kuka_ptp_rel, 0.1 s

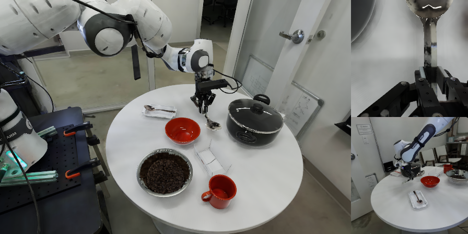R joints -1 70 12 -62 -32 124 -57, 741 37 61, -2 -26 -97, -99 16 -2, 20. Camera 260 -578 658, 36 68 -64, 90 -44 3

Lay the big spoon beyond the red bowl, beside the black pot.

PTP_REL {A1 0.02, A2 0.33, A3 -0.01, A4 0.28, A5 0.01, A6 0.03, A7 -0.15}
GRIP(0.0)
